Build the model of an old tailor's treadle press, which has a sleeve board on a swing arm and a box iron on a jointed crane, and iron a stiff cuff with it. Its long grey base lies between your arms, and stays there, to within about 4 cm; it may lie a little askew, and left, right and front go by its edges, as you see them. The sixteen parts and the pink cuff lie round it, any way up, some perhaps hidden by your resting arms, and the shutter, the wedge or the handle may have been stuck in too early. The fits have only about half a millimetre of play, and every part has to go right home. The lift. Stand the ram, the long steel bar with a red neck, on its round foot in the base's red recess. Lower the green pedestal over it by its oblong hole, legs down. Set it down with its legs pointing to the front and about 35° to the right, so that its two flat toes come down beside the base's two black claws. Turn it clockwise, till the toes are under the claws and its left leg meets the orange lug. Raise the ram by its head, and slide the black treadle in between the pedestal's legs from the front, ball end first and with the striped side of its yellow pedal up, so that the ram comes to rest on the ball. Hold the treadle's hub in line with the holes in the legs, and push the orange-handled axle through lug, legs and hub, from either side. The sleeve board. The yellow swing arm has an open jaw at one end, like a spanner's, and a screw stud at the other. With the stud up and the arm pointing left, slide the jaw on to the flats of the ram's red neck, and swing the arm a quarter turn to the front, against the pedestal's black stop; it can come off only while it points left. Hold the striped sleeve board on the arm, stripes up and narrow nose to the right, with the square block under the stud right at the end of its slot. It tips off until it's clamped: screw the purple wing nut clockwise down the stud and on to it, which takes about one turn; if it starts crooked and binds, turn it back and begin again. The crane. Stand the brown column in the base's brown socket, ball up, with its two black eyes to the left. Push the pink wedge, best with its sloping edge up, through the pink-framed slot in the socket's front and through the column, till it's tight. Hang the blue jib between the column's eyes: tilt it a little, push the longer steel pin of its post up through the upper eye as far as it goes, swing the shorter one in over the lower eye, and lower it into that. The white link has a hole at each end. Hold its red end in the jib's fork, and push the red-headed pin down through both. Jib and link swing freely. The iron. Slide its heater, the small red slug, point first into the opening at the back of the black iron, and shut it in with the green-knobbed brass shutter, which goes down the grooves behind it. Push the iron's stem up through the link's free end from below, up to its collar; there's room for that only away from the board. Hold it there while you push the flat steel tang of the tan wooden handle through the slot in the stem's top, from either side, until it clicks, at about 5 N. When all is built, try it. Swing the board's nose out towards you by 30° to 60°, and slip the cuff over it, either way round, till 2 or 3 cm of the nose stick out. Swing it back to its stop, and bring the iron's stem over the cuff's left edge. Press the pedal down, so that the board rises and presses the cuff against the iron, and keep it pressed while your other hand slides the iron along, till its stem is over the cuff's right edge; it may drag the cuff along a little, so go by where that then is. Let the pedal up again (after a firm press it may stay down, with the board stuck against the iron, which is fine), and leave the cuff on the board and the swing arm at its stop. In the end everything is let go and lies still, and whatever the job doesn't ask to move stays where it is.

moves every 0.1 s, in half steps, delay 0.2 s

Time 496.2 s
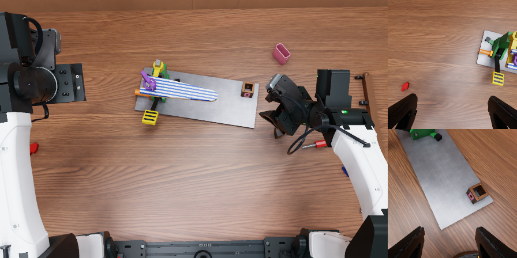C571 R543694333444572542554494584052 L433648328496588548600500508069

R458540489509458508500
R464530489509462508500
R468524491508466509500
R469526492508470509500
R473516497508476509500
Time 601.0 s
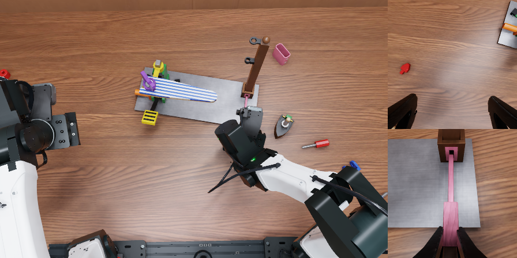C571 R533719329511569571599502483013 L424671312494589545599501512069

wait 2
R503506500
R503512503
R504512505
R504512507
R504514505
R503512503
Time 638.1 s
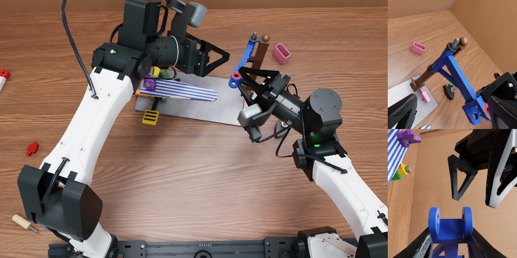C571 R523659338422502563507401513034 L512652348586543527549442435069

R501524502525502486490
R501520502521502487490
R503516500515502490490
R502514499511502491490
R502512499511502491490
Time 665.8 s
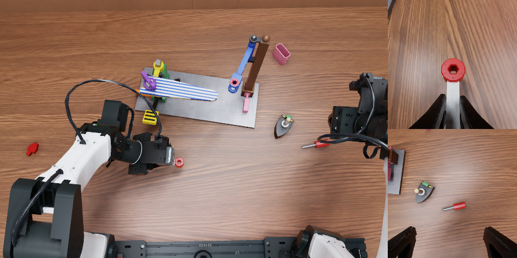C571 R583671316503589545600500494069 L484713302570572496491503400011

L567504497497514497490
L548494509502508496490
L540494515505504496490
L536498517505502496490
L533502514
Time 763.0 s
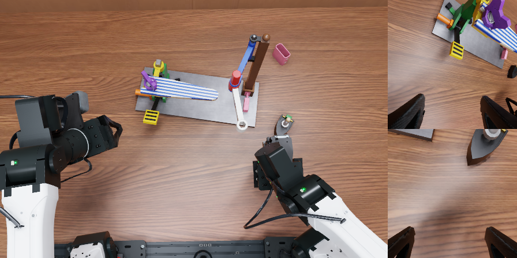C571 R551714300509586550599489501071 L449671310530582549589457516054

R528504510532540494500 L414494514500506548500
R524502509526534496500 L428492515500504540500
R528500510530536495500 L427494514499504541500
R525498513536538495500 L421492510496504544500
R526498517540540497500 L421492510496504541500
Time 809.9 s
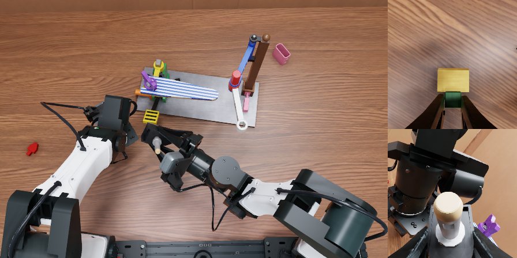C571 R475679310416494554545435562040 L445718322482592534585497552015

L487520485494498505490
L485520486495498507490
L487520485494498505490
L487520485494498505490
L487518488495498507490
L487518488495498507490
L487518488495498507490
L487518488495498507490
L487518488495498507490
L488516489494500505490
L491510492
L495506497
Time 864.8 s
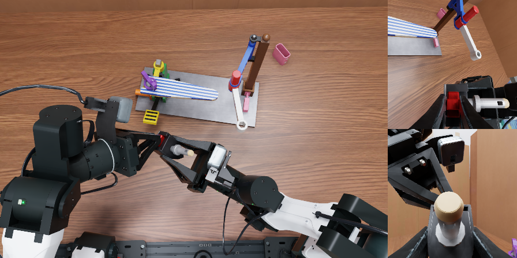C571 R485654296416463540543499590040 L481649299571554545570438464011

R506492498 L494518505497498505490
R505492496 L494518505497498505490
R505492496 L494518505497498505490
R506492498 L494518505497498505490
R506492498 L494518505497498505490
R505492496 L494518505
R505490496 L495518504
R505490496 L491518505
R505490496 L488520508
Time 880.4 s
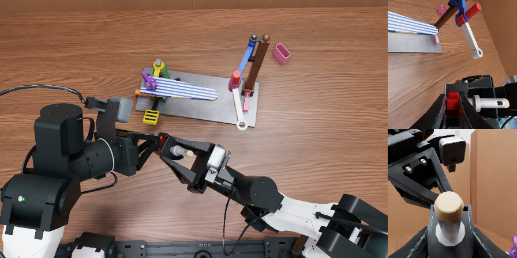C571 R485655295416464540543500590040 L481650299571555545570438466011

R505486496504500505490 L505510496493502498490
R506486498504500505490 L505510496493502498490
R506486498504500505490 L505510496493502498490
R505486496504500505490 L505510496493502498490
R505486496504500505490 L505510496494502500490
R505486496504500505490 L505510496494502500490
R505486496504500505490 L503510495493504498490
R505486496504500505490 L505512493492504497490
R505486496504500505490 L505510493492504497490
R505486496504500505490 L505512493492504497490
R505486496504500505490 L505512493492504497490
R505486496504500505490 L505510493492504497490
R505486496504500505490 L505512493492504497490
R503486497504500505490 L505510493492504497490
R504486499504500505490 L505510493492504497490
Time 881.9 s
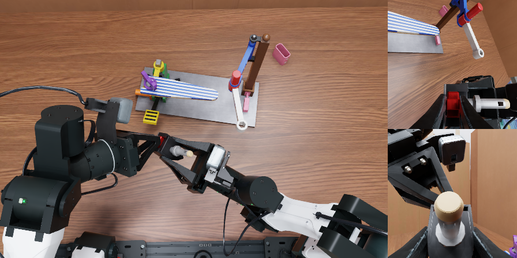C571 R485655295416464540543500590040 L481650299570555545571438466011

R504486499504500505490 L505510493492504497490
R505486496504500505490 L506512492492504497490
R505486496504500505490 L506512492492504497490
R503486497504500505490 L503512492489504496490
R503486497504500505490 L503512492489504496490
R503486497504500505490 L505510493492504497490
R503486497504500505490 L505510493492506497490
R503486497504500505490 L505510493492506497490
R503486497504500505490 L505510493492504497490
R503488497504500505490 L505510493492504497490
R503486497504500505490 L505510493492504497490
R503486497504500505490 L505510493492504497490
R503488497504500505490 L505508496495504497490
R503486497504500505490 L503506500499502496490
R503486497504500505490 L504508499
R503488497504500505490 L506512498
R503488497502498506490 L505512496495502497490
R503488497502498506490 L503512497493502498490
R502488496502498506490 L503512497493502498490
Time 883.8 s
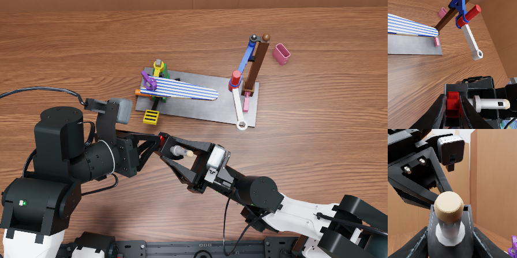C571 R485655295416464540543499590040 L481649299571554546570438465011

R503488495502498506490 L503512497493502498490
R502488496502498506490 L503512497493502498490
R502488496502498506490 L503512497493502498490
R502488496502498506490 L503512497493502498490
R502488496502498506490 L503512497493502498490
R503488497502498506490 L500512500493504498490
R503488497502498506490 L498512501493504498490
R502488496502498506490 L503512500493506498490
R502488496502498506490 L504514499494506500490
R502488496502498506490 L504514499494504500490
R502488496502498506490 L504514499494504500490
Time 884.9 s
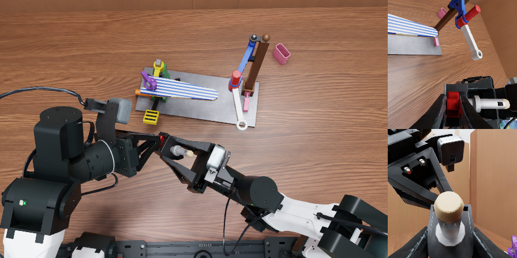C571 R485655296416464540543499590040 L481649299571553546570438465011

R502488496502498506490 L503514500494504500490
R503488497502498506490 L503514500494504500490
R503488497502498506490 L503514500494504500490
R502488496502498506490 L503514500494504500490
R503486495502498506490 L503514500494504500490
R503488497502498506490 L503514500494504500490
R503488497502500506490 L500514500494504500490
R502486496502498506490 L497514503494504500490
R503488497502498506490 L498516501494504500490
R503488497502498506490 L501518502494504500490
R503486497502498506490 L501518502494504500490
R502486496502498506490 L500518500494504500490
R503486495502498506490 L500516500494504500490
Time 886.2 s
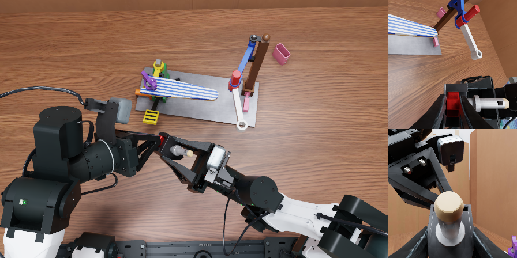C571 R485655296416464540544499590040 L481650299571553546569437464011

R503486495502498506490 L500516500494504500490
R505486496504498507490 L500516500494504500490
R503486497502498506490 L500516500494502500490
R503486495504498507490 L500516500494502500490
R503486495502498506490 L500516500493502501490
R503486495504498507490 L498518501493502501490
R505486496504500507490 L494518505494502500490
R505486496504500507490 L495520504494502500490
R505486496504500507490 L497522503494502500490
R505486496504498507490 L498520504494502502490
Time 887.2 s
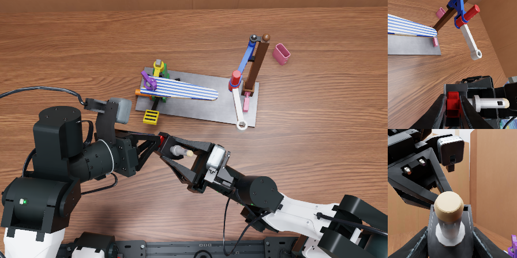C571 R485655296416464540543499590040 L481650299572552545568437464011

R505484496504498507490 L498520501494502502490
R505484496504498507490 L498518501494502502490
R505484496504498507490 L498518501494502502490
R505484496504498507490 L498518501494502502490
R503484495504498507490 L498518501494502502490
R503484495504498507490 L498518501494502502490
R503484495504498507490 L498518501494502502490
R505484496504498507490 L495520504493502501490
R505484496504498507490 L491520505493502501490
R503484495504498507490 L494522505493502501490
R503484495504498507490 L495524504494500502490
R503484495504498507490 L495524504494500502490
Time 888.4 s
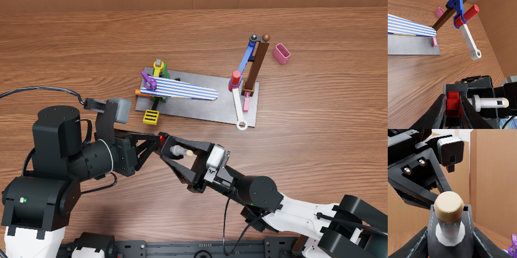C571 R485655296416465541544499590040 L481650299573551545567436463011

R505484496504498507490 L495524504493500504490
R505482496504498507490 L494522502493500504490
R505482493505498509490 L495522504493500504490
R505482493505498509490 L495522504493500504490
R505482493505498509490 L495522504493500504490
R505482493505498509490 L495522504493500504490
R506482495505500509490 L495522504493500504490
R505482496505500509490 L493506504493500504490
R505482496505500509490 L490490504493498504490
R506482498505500509490 L490488506495498504490
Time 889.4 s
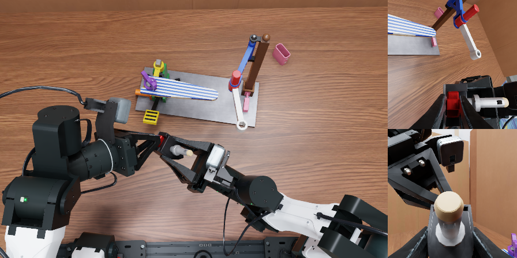C571 R485655296416465541543500590040 L481650299573552544567436463011

R506482498505500509490 L491488508
R507484499504502507490 L491492508
R507484499504502507490 L491492508
R507484499504502507490 L491492508
R507484499504502507490 L491492508
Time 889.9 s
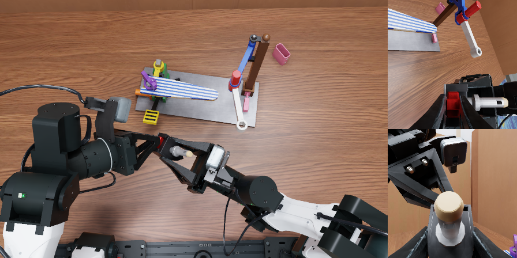C571 R484655295415465539542499591040 L481650299573554542568435466011

R507484499504502507490 L491492508
R507484499504502507490 L491492508
R507484499504502507490 L494496505
R507484499504502507490 L496498501501496502490
R507484499504502507490 L496498501
R507484499504502507490 L496500501
R506486500504502507490 L493502504
R506486500504502507490 L494502505
R507486502504502507490 L494502505
R507486502504502507490 L494502505
R506486500504502507490 L494502505
R504486499504502507490 L495502504
R506486500504502507490 L497502503
R506486500504502507490 L498500501503496503490
R506486500504502507490
R506486500504502507490
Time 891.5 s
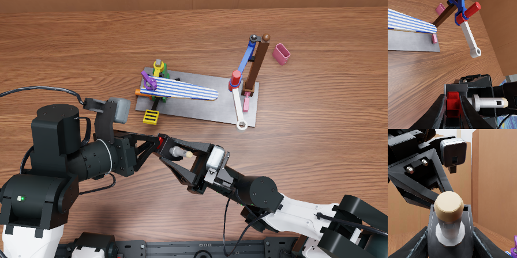C571 R484655295415464539542499591040 L480650298572554544568435466011

R506486500502502506490 L497502503
R506486500502502506490 L497502503
R506486500502502506490 L497502503
R506486500502502506490 L497502503
R506486500502502506490 L497502503
R506486500504502505490 L497502503
R506486500504500505490 L497502503
R504488499504500505490 L498504501
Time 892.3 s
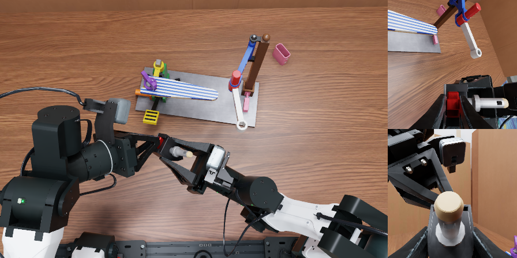C571 R484655295415464539542500591040 L481650298572554544569436466011

R504488499504500505490 L498504501
R504486499504500505490 L497504500
R504488499504500505490 L497504500
R504486499504500505490 L497504503
R504486499504500505490 L498504501
R504488499504500505490 L497504500
R504488499504500505490 L497504500
R504486499504500505490 L498504501
R504486499504500505490 L497502503
R504486499504500505490 L497502503
R504488499504500505490 L497502503
R504488499504500505490
R504486499504500505490 L497502503
R504486499504500505490 L497502503
R504486499504500505490 L497502503
R504488499504500505490 L497502503
R504488499504500505490 L497502503
R504488499504500505490 L497502503
R504486499504500505490
R504486499504500505490
R503488497504500505490
R504488499504500505490
R504488499504500505490
R504488499504500505490
R504486499504500505490
R504488499504500505490
R503488497504500505490
R504488499504500505490
R504486499504500505490
R503488497504500505490
R504488499504500505490
R504488499504500505490
R503486497504500505490
R503488497504500505490
R504488499504500505490
R504486499504500505490
R503488497504500505490
R504488499504500505490
R504488499504500505490
R503486497504500505490
R504486499504500505490
R504488499504500505490
R504488499504500505490
R504488499504500505490
R504488499504500505490
R504486499504500505490
R503486497504500505490
R503486497504500505490
R503488497504500505490 L500506500497500503490
R503488497504500505490 L503510497
R504486499504500505490 L505514496494500502490
R505486496504500505490 L503514495494500502490
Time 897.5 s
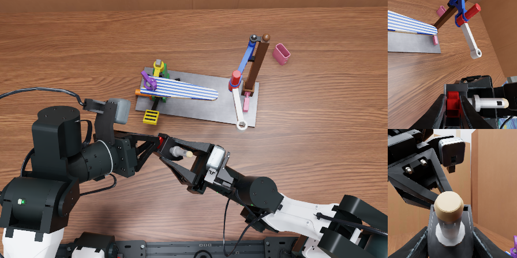C571 R485655295415464540543500591040 L481650298572554545569436466011

R505486496504500505490 L503514495493502501490
R503488497504500505490 L503514495494502500490
R505486496504500505490 L503514495494502500490
R505486496505500506490 L503514495493502501490
R505488496504500505490 L503514495492502499490
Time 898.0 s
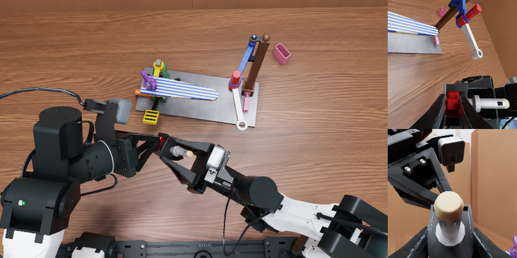C571 R485655295416464540543500590040 L481650298571554546570437466011

R505486496505500506490 L503514495493502501490
R505486496504500505490 L503512495492502499490
R505486496505500506490 L503514495492502499490
R505486496504500505490 L505514496490502501490
R505486496505500506490 L505514496490502501490
R505488496504500505490 L505512496490502501490
R505486496505500506490 L505512496492504499490
R505486496505500506490 L505512496492504499490
R505486496505500506490 L505512496492504499490
R505486496505500506490 L505510496492504499490
R505486496505500506490 L505512496492504499490
R505486496505500506490 L505510496492504499490
R503486495505500506490 L505510496492504499490
R503484495505500506490 L505510496492504499490
R505484496505500506490 L506508495492504499490
R505484493505498506490 L506508495494504500490
R503484495505498506490 L506508495494504500490
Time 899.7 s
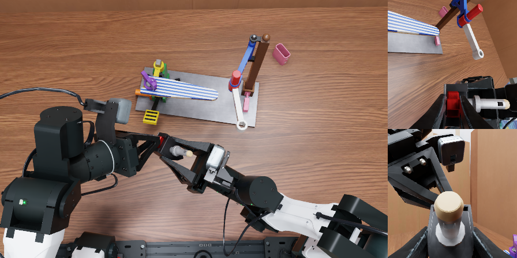C571 R485655295415465540543500590040 L481650299570554546570437467011

R505484493505500506490 L505510493492504499490
R505484493505498506490 L503512492490504498490
R505484493505498506490 L505510493490504498490
R505484493505498506490 L505510493490504498490
R505484493505498506490 L505510493490504498490
R505484493505498506490 L505510493490504498490
R505484493505498506490 L505510493490504498490
R505484493505498506490 L505510493490504498490
R505482493505500506490 L505510493490504498490
R505484493505500506490 L505510493490504498490
R505484496505500506490 L503508497493504498490
R505484496505500506490 L503508500499502498490
R505482493505500506490 L504508502
R505482493505500506490 L504512499
R505482493505500506490 L503512497
R505484493505498506490 L503512497
R505484493505498506490 L503512497
R503482492505498506490 L503512497
R503482492505498506490 L503512497
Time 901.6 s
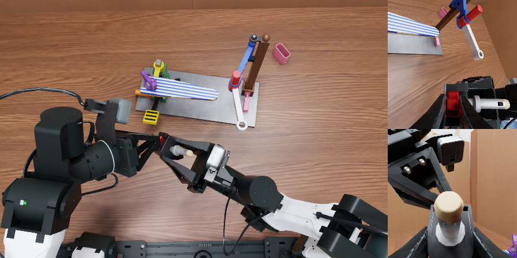C571 R485655296416465540543500590040 L481650299571554546570437466011

R503484492505498506490 L503512497
R503484492505498506490 L503512497
R503482492505498506490 L503512497
R505484493505498506490 L502512499494504500490
R503484492505498506490 L500512503494504500490
R503484492505498506490 L501512502494504500490
R503482492505498506490 L504514499494504500490
R503484492505498506490 L504514499494504500490
R503484492505498506490 L503514500494504500490
R503484492505498506490 L503514500494504500490
R503482492505498506490 L503514500494504500490
R503482492505498506490 L503514500494504500490
R503484492505498506490 L503514500494504500490
R503484492505498506490 L503514500494504500490
R505482493505498506490 L503514500494504500490
R503482492505498506490 L501514502494504500490
R503484492505498506490 L497514503494506500490
R503484492505498506490 L498516501494506500490
R503482492505498506490 L501518502494504500490
R503484492505498506490 L501518502494502500490
R503484492505498506490 L500518500493502501490
R503482492505498506490 L500516500493502501490
R503482492505498506490 L500516500493502501490
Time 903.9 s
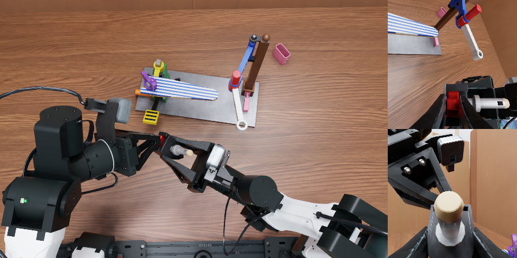C571 R485655296416465540543500590040 L481650299572553546569437465011

R503482492505498506490 L500516500493502501490
R503482492505498506490 L500516500493502501490
R503482492505498506490 L500516500493502501490
R503482492505498506490 L500516500493502501490
R503482492505498506490 L497516503493502501490
R503482492505498506490 L494518505493502501490
R503482492504500507490 L495518504493502501490
R505482493504500507490 L497520503494502500490
R506482495504500507490 L497520503493502501490
R506482495505500506490 L497520503493502501490
R506482495507500508490 L497520503494502502490
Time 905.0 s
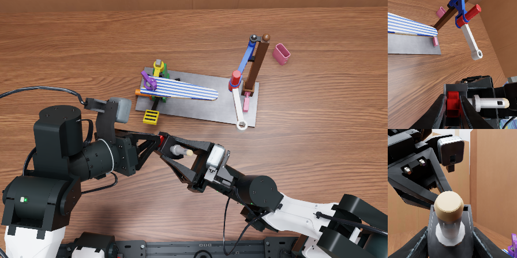C571 R485655296415465540543500590040 L481650299572553545568436465011

R506480495507500508490 L497520503494502502490
R506480495505500509490 L497520503493502501490
R506482495505500509490 L497520503493502501490
R506480495505500509490 L497520503493502501490
R506480495505500509490 L497520503494502502490
R506480495505500509490 L494520505493502501490
R506480495505500509490 L490522506493502501490
R506480495505500509490 L491522505493502501490
R506480495505500509490 L494524505494500502490
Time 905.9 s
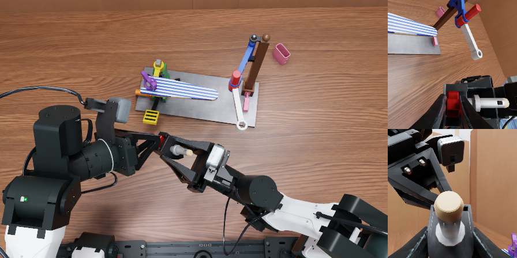C571 R485655296415465540543500590040 L481650299573552544567435464011

R506480495505500509490 L494524505495498504490
R506480495505500509490 L494524505494498505490
R506480495505500509490 L494524502493498504490
R506480495505500509490 L494524502493498504490
R506480495505500509490 L494524502493498504490
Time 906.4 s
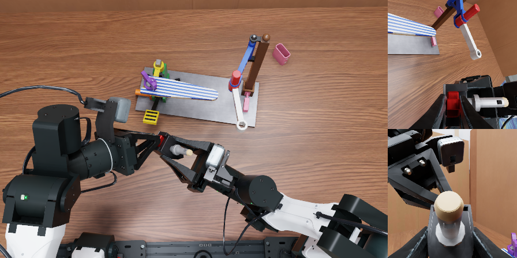C571 R485656296415466541543500590040 L481651299574551544567435464011

R506478495505500509490 L494524502493498504490
R508478493505500509490 L494522502493498504490
R508478493505500509490 L494522502493498504490
R506478495505500509490 L494508502493498504490
R506480495505500509490 L497494503493498504490
R506480495505500509490 L492490507495498504490
R507480496505500509490 L488490511
R507482496507500508490 L488494508
R509482495505500506490 L491494508
R510484496504500507490 L491496508
R509484498504500507490 L491496508
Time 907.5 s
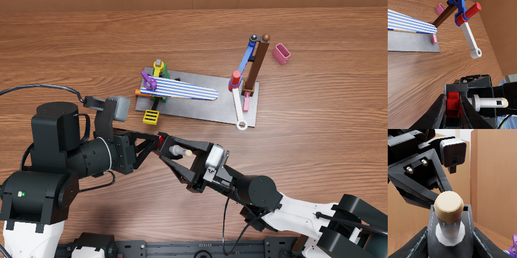C571 R484655296415465540543500590040 L480650299573553542567434466011

R509484498504500507490 L491496508
R509484498504500507490 L491496508
R509484498504500507490 L491496508
R509484498504500507490 L491496508
R510484496504500507490 L494498505
R509484495504500507490 L496498501
R509484495504500507490 L494498502
R509484495504500507490 L494498502
R507484496504500507490 L494498502
R509484495504500507490 L494498502
R509484495504500507490 L494498502
R509484498504500507490 L494498502
R509484498504500507490 L494498502
R509484495505500506490 L494498502
R508484493505500506490 L494498502
R508484493505500506490 L496500501
R509484495505500506490 L497502500
R507484496505500506490
R507486496505500506490 L497502503
R507486496504502507490 L497504503
R507486496504502507490 L497504503
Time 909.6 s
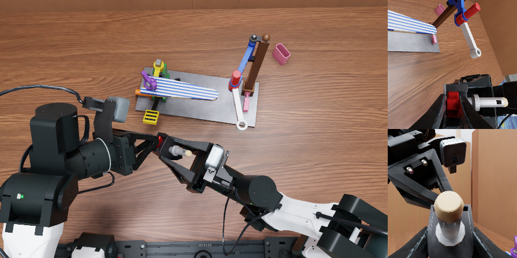C571 R484655295415464539542499591040 L480650299573553543568435466011

R509486498504502507490 L497504503
R510486499504502507490 L497504503
R510486499504502507490 L497504503
R510486499504502507490 L497504503
R509486498504502507490 L497504503500496503490
R509486498504502507490 L496502501
R510486499504502507490 L496502501
R510488499504502507490 L497504503
R510488499502502506490 L497504503
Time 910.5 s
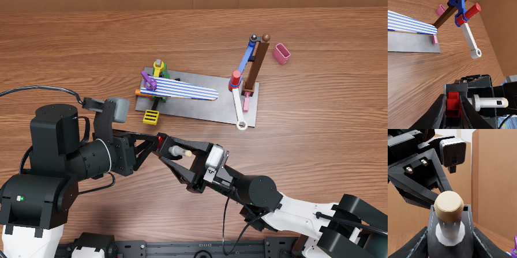C571 R484655295415464539542499591040 L480650299572553544568435466011

R510488499502502506490 L497504503
R510488499502502506490 L497504503
R509488498502502506490 L497504503
R509488498502502506490 L497504503
R509488498502502506490 L497504503
R510488499502502506490 L497502503
R510488499502502506490 L497502503
R509488498502502506490 L497502503
R509488498502502506490 L497502503
R509488498502502506490 L497502503
R510488499502502506490 L497502503
R510488499502502506490 L497502503
R510488499504502507490 L497502503
R509488498504502507490 L497502503
R509488498504502507490 L497502503
R509488498504502507490 L497502503
R509488498504502507490 L497502503
R509488498505502506490 L497502503
R510488499505502506490 L497502503
R510488499504502507490 L497502503
R509488498504502507490 L497502503
R507488496505502506490 L497502503
R509488498505502506490 L497502503
R509488498505502506490 L497502503
R509488498505502506490 L497502503
R509488498505502506490 L497502503
R509488498505502506490 L497504503
R507488496504502507490 L497504503
R507488496504502507490 L497504503
R509488498505502506490 L497504503
R510488499505502506490 L497504503
R509488498504502507490 L497504503
R507488496504502507490 L497504503
R509488498505502506490 L497504503
R510488499505502506490 L497504503
R509488498504502507490 L497504503
R507488496504502507490 L496502501
R507488496505502506490 L496504501
R510486499505502506490 L497502503
R510488499504502507490 L497504503
R507488496504502507490 L497502503
R507488496505502506490 L496502501
R509488498505502506490 L496504501
R509488498504502507490 L497502503
R509488498504502507490 L497502503
R509488498505502506490 L494500502
R509488498505502506490 L493498504
R509488498504502507490 L494498502
R507488496505502506490 L494498502
R509488498505502506490 L494498502
R509488498505502506490 L494498502
R509488498504502507490 L495498504
R507488496505502506490 L495498504
R507488496505502506490 L494498502
R509488498505502506490 L494498502
R509488498505502506490 L494498502500498503514
R509488498505502506490 L495498504500498503512
R507488496504502507490 L496498501500498503509
R506492498 L500494500
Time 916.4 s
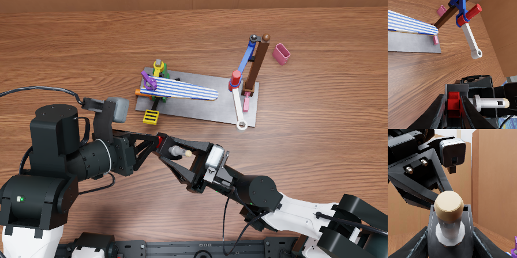C571 R484654295416463539542499591040 L480650299571554545569436467023

R507492499 L498494501
R507492499 L498494501
R507492499 L498494501
R507492499 L498494501
R507492499 L498494501
R507492499 L498494501
R508492501 L498494501
R508492501 L498494501
R507492499 L498494501
R507492499 L498494501
R507492499 L494488502
R508492501 L491482505
R508492501 L490476506
R508492501 L488472508
R507492499 L486466512507500499500
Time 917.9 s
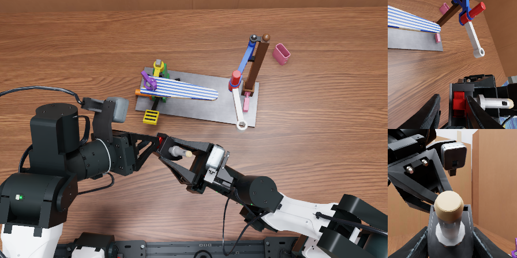C571 R484654295415463538542499591040 L479650298571556542570435469023

R508492501 L483460514510498499500
R508494501 L482458516513498499500
R508498501 L480456517513496499500
R508500501 L479456518514496501500
R508502501 L479456518514496501500
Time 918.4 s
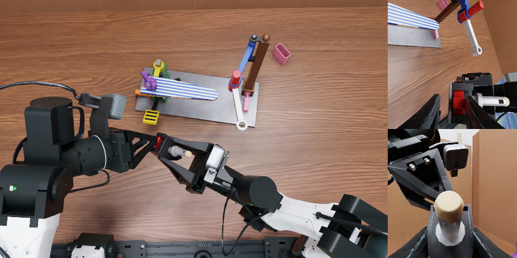C571 R484653295416462538542499591040 L478648298572557540569434470023

R508502501 L482462516514496501500
R507506499 L489468512513500499500
R502514499 L507466499510508494500
R502516499 L513458494513510491500
R500516497 L515456492515510490500
